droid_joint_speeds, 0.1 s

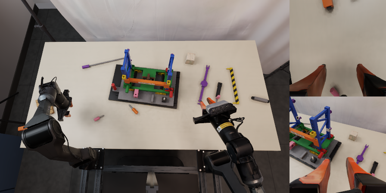R joints 19 35 -36 -2 36 2, 219 -229 291, 83 23 -50, 29 -96 4, 28. L joints 32 100 -58 7 62 -72, 233 430 91, -15 4 -99, 99 4 -15, 47. Camera 2 -3 980, 33 3 -94, 2 -100 -3

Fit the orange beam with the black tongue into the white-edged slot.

[0.00, 0.00, 0.00, 0.00, 0.00, 0.00, 0.72, 0.87, 0.22, -0.25, -0.13, -0.18, 0.64, 0.52]
